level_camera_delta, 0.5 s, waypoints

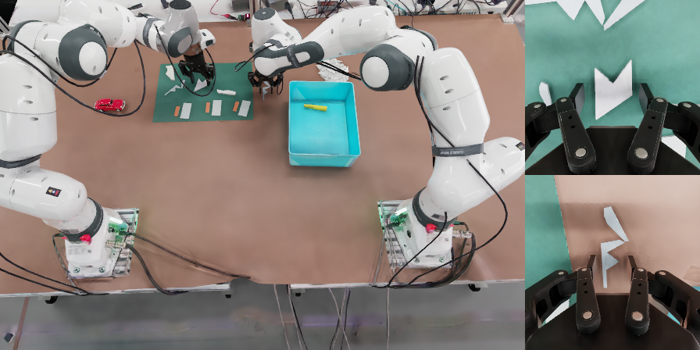R -4 1013 871, 1 100 -2, 100 -1 1, 41. L -276 1010 917, 0 100 -1, 99 0 -17, 63. Camera 1028, -2 90 43, 100 2 0

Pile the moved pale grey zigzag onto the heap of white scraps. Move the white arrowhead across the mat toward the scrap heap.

R499508502502503501501 L500503503502500500499
